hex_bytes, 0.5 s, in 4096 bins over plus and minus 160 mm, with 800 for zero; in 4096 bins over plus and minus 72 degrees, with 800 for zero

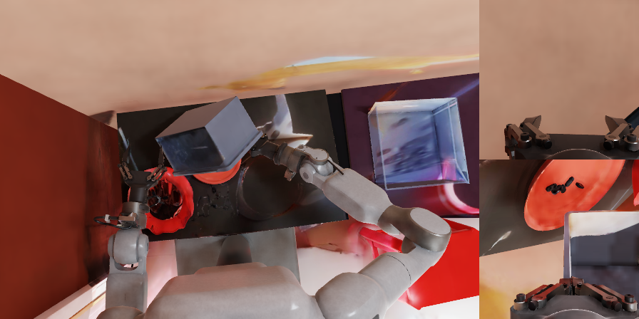R -20 1261 177, -85 35 40, -53 -55 -64, 3. L -267 1089 118, 5 26 97, 100 1 -6, 89. Camera 1408, 0 100 7, 100 0 0

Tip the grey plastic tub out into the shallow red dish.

85081B7868148058FDFFF800800800800800800000
